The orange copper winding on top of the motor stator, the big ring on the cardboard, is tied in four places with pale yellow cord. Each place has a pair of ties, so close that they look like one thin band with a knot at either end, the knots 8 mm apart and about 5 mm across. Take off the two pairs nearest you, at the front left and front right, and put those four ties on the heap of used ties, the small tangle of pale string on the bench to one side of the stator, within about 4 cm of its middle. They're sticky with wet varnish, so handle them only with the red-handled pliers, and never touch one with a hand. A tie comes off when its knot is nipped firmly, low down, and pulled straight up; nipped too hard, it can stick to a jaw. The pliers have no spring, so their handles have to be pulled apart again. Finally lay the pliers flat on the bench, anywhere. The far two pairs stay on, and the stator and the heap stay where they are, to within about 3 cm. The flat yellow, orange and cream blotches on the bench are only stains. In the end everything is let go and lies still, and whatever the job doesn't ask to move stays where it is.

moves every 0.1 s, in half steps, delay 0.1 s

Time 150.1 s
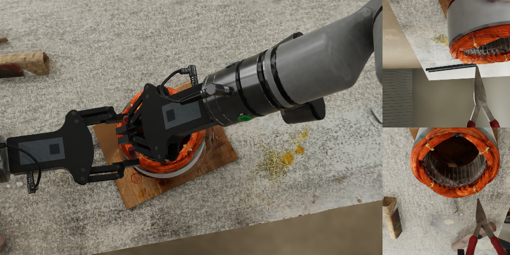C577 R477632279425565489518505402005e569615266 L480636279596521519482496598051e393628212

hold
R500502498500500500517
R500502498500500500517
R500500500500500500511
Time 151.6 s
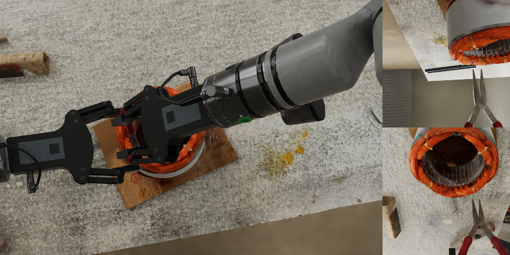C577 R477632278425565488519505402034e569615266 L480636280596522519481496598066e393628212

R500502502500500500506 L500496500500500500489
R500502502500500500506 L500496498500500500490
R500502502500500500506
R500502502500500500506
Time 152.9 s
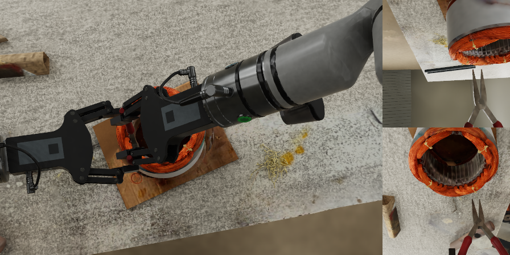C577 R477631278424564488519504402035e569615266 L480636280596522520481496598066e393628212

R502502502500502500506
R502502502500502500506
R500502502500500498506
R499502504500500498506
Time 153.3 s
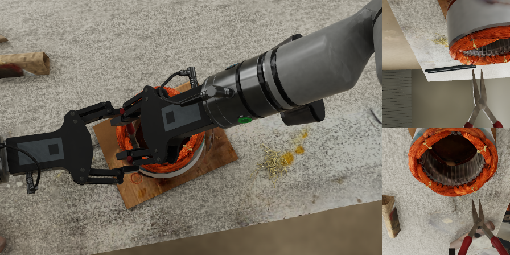C577 R477631278424564488519504402035e569616266 L480636280596522519481496598066e393628212

R500504502500500500506
R500504502500500500506
R500504502500500500506
R502504502500500498506
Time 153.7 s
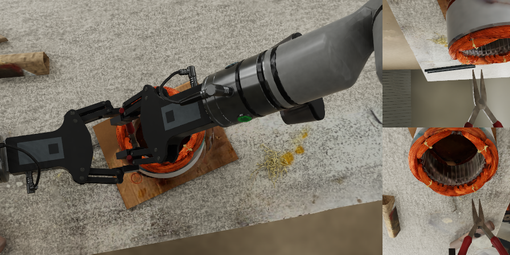C577 R477631278424564488519504402035e569615266 L480636280596522520481496598066e393628212

R502504502500502498506
R500508502500502500506 L500504500
R499512504500500502506 L500510502
R497522506498500502506 L498520502498500502490
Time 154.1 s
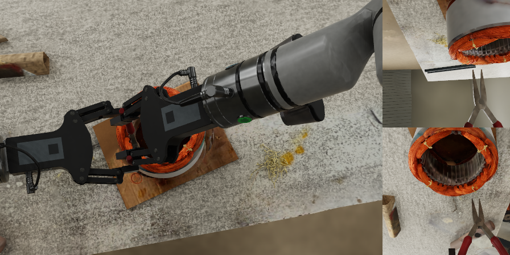C577 R477632278424564488519504402035e569616266 L480636280596522520481495598066e393628212

R495530505498502502506 L496528501495502503490
R497528504498502502506 L496526501
R499524504498502502506 L498520500
R500516502500500500506 L500512500
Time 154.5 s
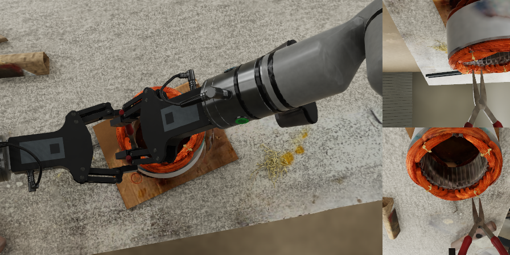C577 R476635279422562488518503402035e570620265 L479640280595523519482497598066e393629212

R502510502500500498506 L500508500
R502508502500500498506 L500504500
R502506502500500498506 L500504498
R502506500500500498506 L500504498
R502506500500500498506 L500504498
R502506500500500498506
R502506502500500498506
R502506502500500498506
R502506502500500498506
R502506500500500498506
R502506500500500498506
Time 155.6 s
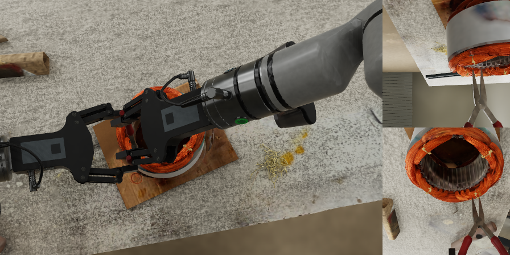C577 R476636279422562487518503402035e570621265 L479641280595523519482497598066e393629212

R502506502500500498506
R500508500500500498506 L498506498
R498510500500500498506 L498508498
R498512500500502498506 L498508498
R500512502500502500506 L498508500
R499510504500500500506 L500506502
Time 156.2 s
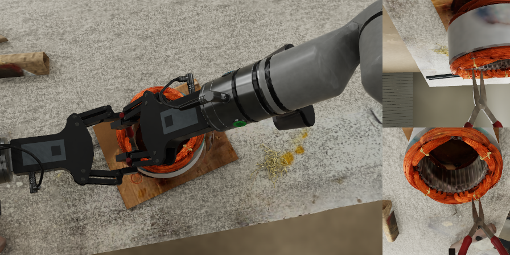C577 R476638279423562488518503402035e570622264 L479642280595524518482497598066e393630212

R501508504500500500506 L500504502
R502506502500500498506
R502504502500500498506
R500504502500500498506
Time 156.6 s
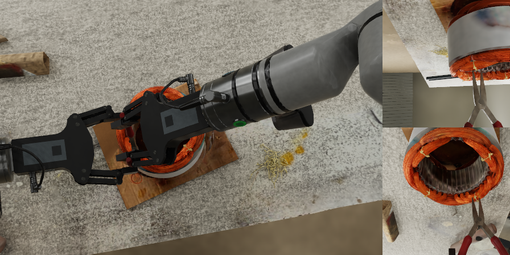C577 R476638279422562487518503402035e570622264 L479643280595524518482497598066e394630212

R500504502502500498506
R502504502502500500506
R502504502500500500506
R502504502500502500506
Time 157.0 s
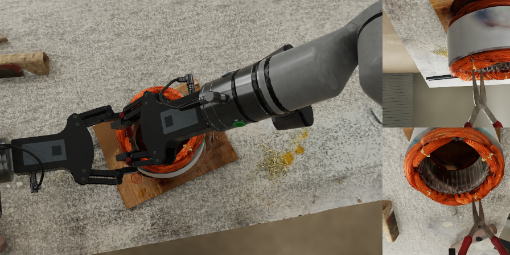C577 R476638279422562487519503402035e570622264 L479643280595524518482497598066e394630212

R502504502500502498506
R502502502500500498506
R499502504500500498506
R500502502500500500506
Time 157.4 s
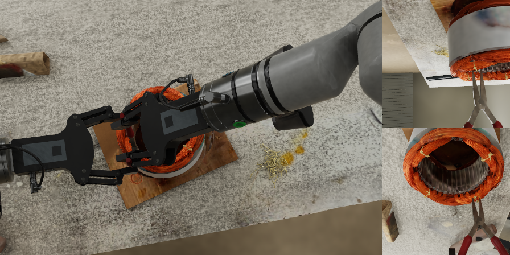C577 R476638279423562487518503402035e570622264 L479643280595524518482497598066e394630212

R502502502500502500506
R502502502500502500506
R502502502500500500506
R502502502500500500506
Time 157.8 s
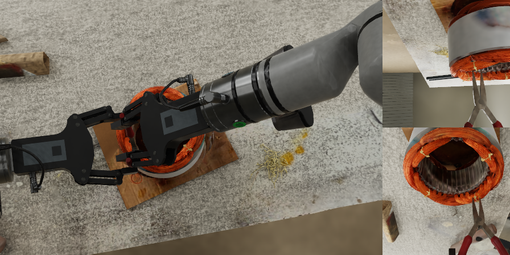C577 R476638279423562487518503402035e570622264 L479643280595524518482497598066e394630212

R502502502500500498506
R502502502500502498506
R500502500500502500506
R500502500500500500506
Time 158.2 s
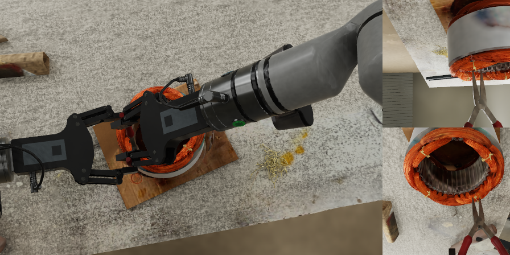C577 R476638279423562488518503402035e570622264 L479643280595524518482497598065e394630212

R502502502500500500506
R502502502500500500506
R502502500500500500506
R502502500500500500506
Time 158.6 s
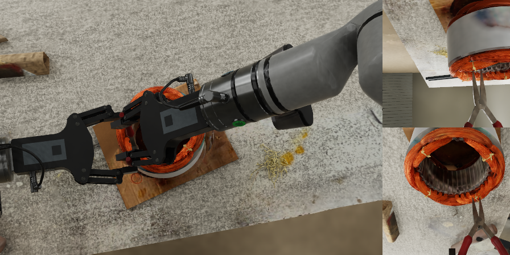C577 R476638279423562488518503402035e570622264 L479643280595524519482497598065e394630212

R502500500500500500496 L500498498
L502496498
L500496500500500502492
R502498500500502500505 L500498500500500502494
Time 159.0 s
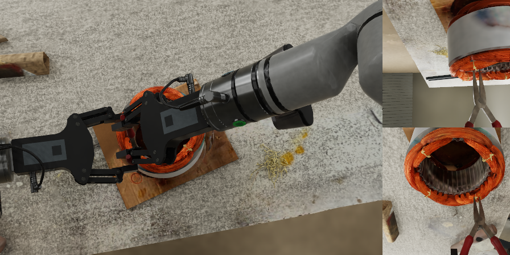C577 R476638279423562487519503402029e570622264 L479643280595524518482497598061e394630212

R502500500500502500505 L500498500500500500495
R502500500500500500505 L502498500500500500495
R502500500500500500505 L500500500500500500505
R502500500500500498505
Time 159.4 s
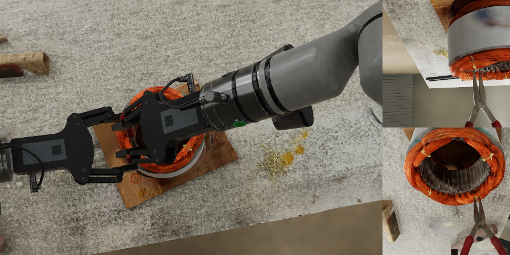C577 R476638279422562488518503402029e570622264 L479643280595524518482497598061e393630212

R502500500500500498505
R502500500500500500505
R500500500500500500505
R500500500500500500505
R498500500500500500505 L496500499
R494500499500500500505 L494500499
R494500499500500500505 L494500499
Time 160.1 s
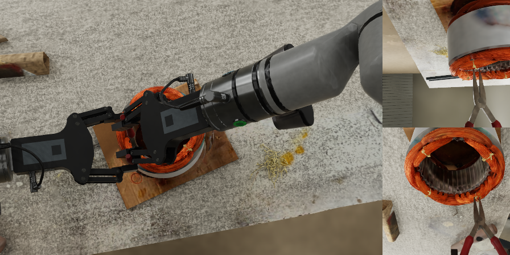C577 R476638279423562488518503402029e570622264 L479642280595524518482497598061e393630212

R496502499500500500505 L496502499
R498502502500500500505
R498502502500500500505
R496502501500502498505 L496500499
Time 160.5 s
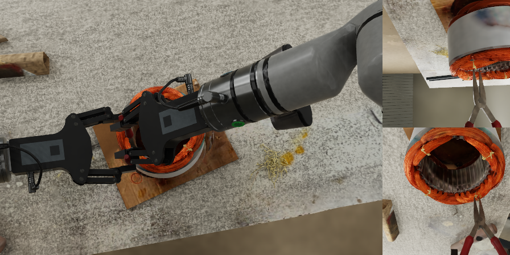C577 R476638279422562488519503402029e570622264 L478642280595524518482497598061e393630212

R494500501500502498505 L494500501
R496500501500500500505 L496500501
R498500502500500500505
R500504502500500500505 L500504502
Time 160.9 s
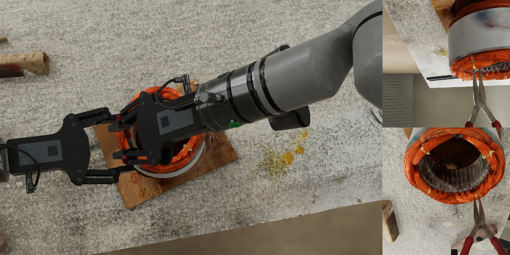C577 R475638279423562488518503402029e569622264 L478643280595524518482497598061e393629212

R500508502500500500505 L500508502
R500508502500500500505 L500508502
R500504502500500500505 L500504500
R500502502500500500505
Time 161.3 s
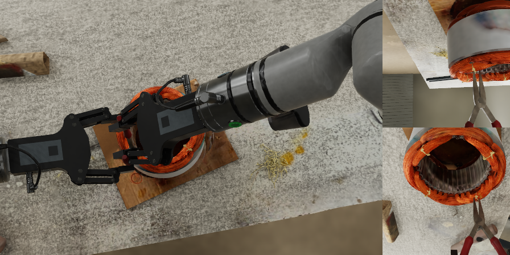C577 R475639279423562487518503402029e569622264 L478643280595524518482497598061e393630212

R500502502500500500505
R500498502500502500505 L500498500
R500494502500502500505 L500496500
R500496502500500500505 L502496502
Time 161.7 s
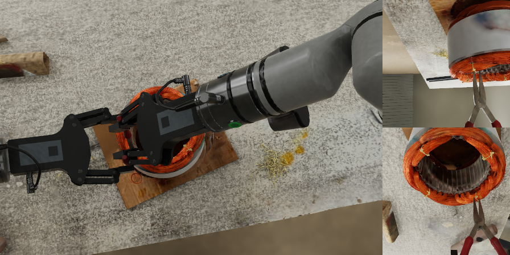C577 R475639279423562488518503402029e569623264 L478643280595524518482497598061e393630212

R502496502500500500505 L502496502
R502498502500500500505 L502500502
R500500502500500500505
R500502502500500500505 L502504500
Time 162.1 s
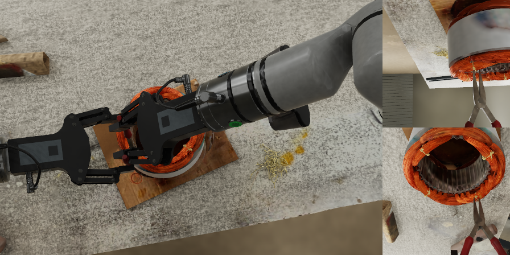C577 R475639279423562487518503402029e569622264 L478643280595524518482497598061e393630212

R500504502500500500505 L502504500
R500504502500500500505 L500504500
R500502502500500500505
R500502502500502500505
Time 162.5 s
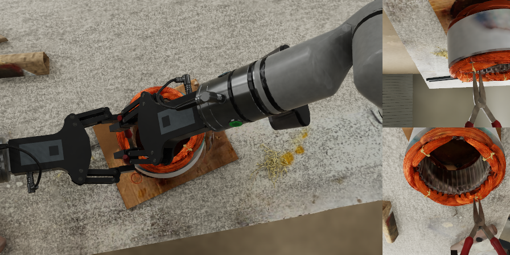C577 R475639279423562487519503402029e569622264 L478643280595524518482497598061e393630212

R500500502500502500505
R500500502500500500505
R500500502500500500505
R500500502500500500505
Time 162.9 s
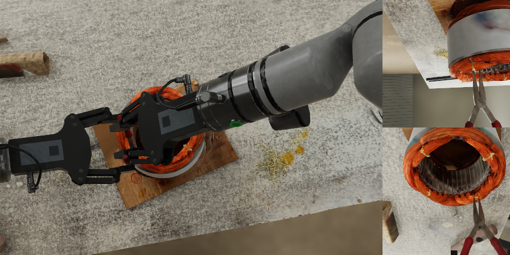C577 R475639279423562487518503402029e570623264 L478643280595524518482497598061e393630212

R500500500500500500505
R500500500500500500505
R500500500500502500495 L500502500500500500490
R500500502500502500495
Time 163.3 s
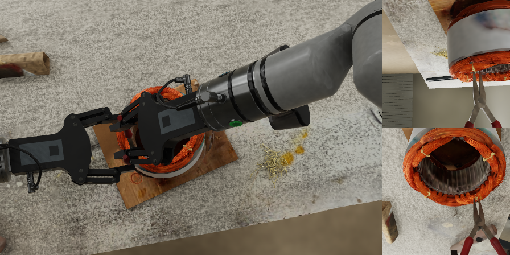C577 R475639279423562487518503402028e569623264 L478643280595524518482497598061e393630212

R498500502502500500495 L500500500500500500471
R498498500502500500495 L500502500500500500473
R498498500500500500495 L500502500500500502474
L500502500500500502475
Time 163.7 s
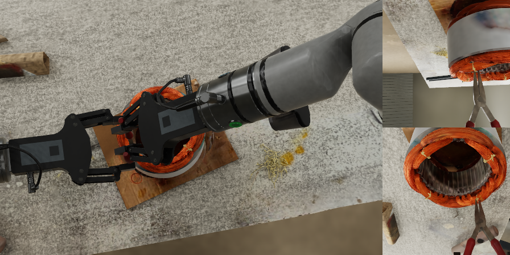C577 R475640279423563488518503402019e570623264 L478643280595524518482497598056e393630212

R498496498 L500502500500500502475
R498498498
R500498498
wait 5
R500498498 L500500500
R500496498 L500498500
R500492498 L498494500
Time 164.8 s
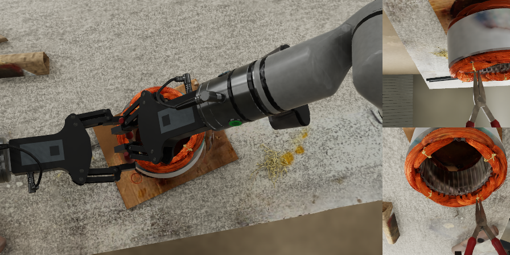C577 R475639279423562488518503402017e569622264 L478643280595525518482497598056e393630212

R500492498 L500492500
R500492500 L500488500
R500490500500500498500 L500484500
R498486500501500496500 L500480500
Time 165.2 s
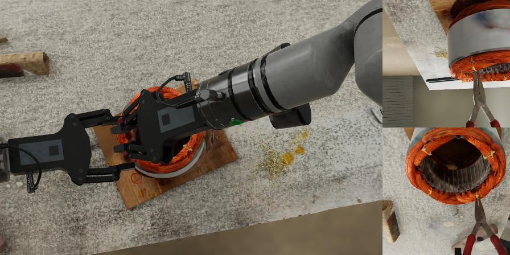C577 R475638279423563488518503402016e569621265 L478643280595526518482497598054e393629212

R498482502501502494500 L502476500502500498479
R498478502503502494500 L502472502502500498480
R497476504503500496500 L502468502502500498480
R497484504 L502478502
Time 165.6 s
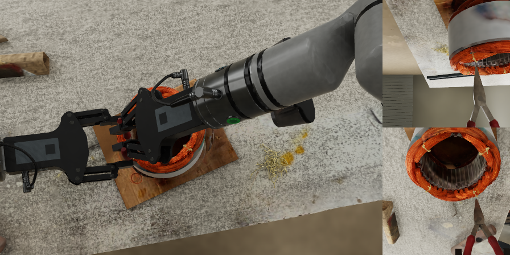C577 R476634279426566488518503402014e568617266 L478639280595525518482498598051e392627212

R498492502 L502488502
R498498502 L502492502
R498498502 L502492502
R497498504 L502492502
R497498504 L502492502
R498498502 L502492502
L500494500
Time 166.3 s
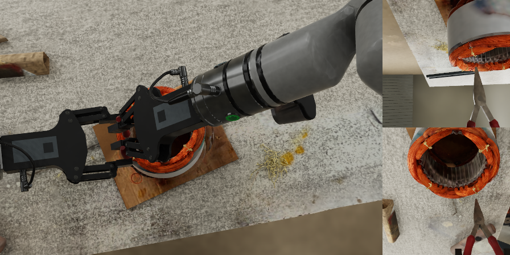C577 R475633279426566488519503402014e567615266 L478638280595525518482497598051e392626213

L500496500
hold
hold
hold
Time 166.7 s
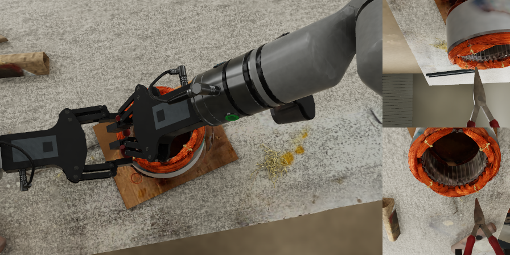C577 R475633279426566488518503402015e567615266 L478637280595525518482497598051e392626213

R500502500500500498507
R500502502500500498507
R500502500500500500506
R500500500500500500506
R502500500500500500506
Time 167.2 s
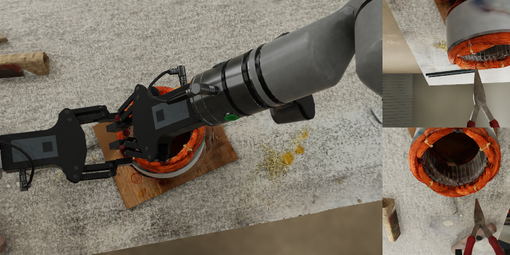C577 R475633279426566488518503402015e567614266 L478637280595525519482497598051e392626213

R502500500500500500506
R500500500500500500506
R500500500500500500506
R500500500500500500506
R500500500500500500526 L500500500500500500514
R502500500500500502526 L500500500500500500505
R502500500500500502522
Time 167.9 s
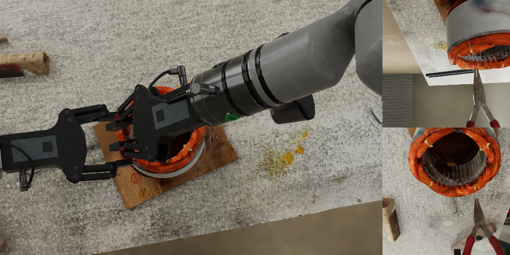C577 R475633279426566488518503402025e567614266 L478637280595525519482497598059e392626213

R500502502500500500510 L502498500500500498492
R500502502500500500509 L502498500500500500492
R500502502500500500509 L500498500500500500492
R500502502500500500509
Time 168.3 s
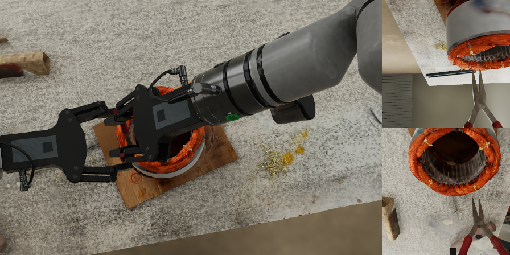C577 R475632279425565488519503402032e567615266 L478637280595525519482497598064e392626213

R502502502500502500508
R502502500500502500508
R500502502500500500509
R500502502500500500509
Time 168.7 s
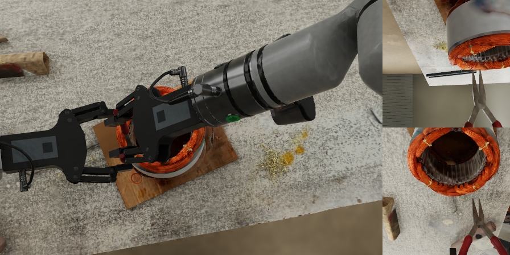C577 R475632279425565488518503402032e567615266 L478637280595525519482497598064e392626213

R502502500500500500508
R502502500500502500508
R500502500500502500509
R500502502500500500508
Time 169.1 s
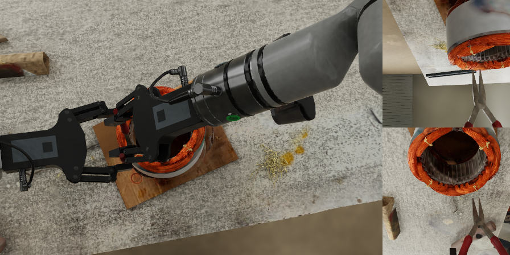C577 R475632279425565488518503402032e567615266 L478637280595525518482497598064e392626213

R500502502500500500508
R502502502500500500509
R502502500500500500508
R500502500500500498508
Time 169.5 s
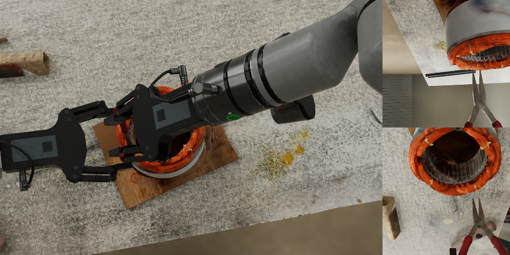C577 R475632279425565488519503402032e567615266 L478637280595525519481497598064e392626213

R502506500500502500509 L502502498
R504510501500502502509 L504506501500500502490
R508518503499500506508 L506514501499500504490
R510522503499500506508 L508520501499500506490
